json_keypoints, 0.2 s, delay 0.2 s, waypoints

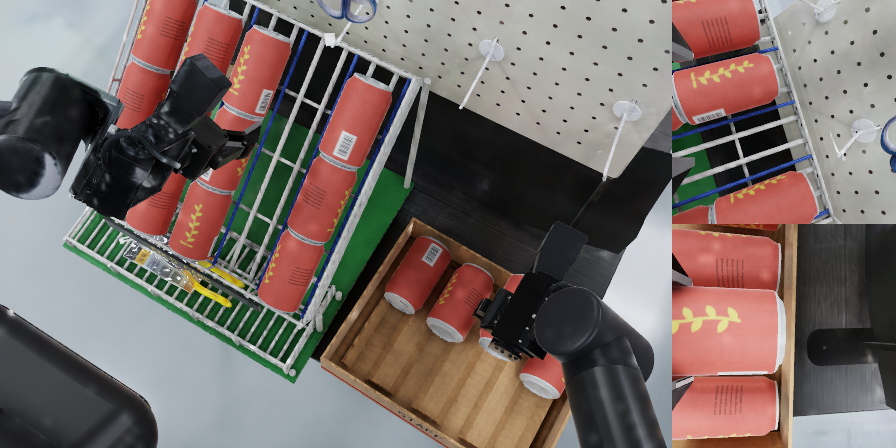R 505 -243 122, 23 -1 -97, -2 -100 0, 63. L 501 191 341, 84 2 -55, -14 -96 -24, 71. Camera 140 -177 1111, 35 21 -91, 51 -86 0
{"right": {"points": [477.0, -242.6, 238.5, 506.1, -201.8, 121.8, 504.3, -284.7, 121.9]}, "left": {"points": [401.1, 189.3, 407.0, 494.9, 147.7, 330.0, 507.8, 234.7, 352.0]}}

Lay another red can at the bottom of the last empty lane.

{"right": {"points": [449.8, -179.8, 320.9, 464.2, -144.7, 205.0, 471.7, -186.5, 201.2]}, "left": {"points": [343.6, 186.5, 385.2, 430.1, 128.5, 310.5, 469.3, 192.8, 360.5]}}
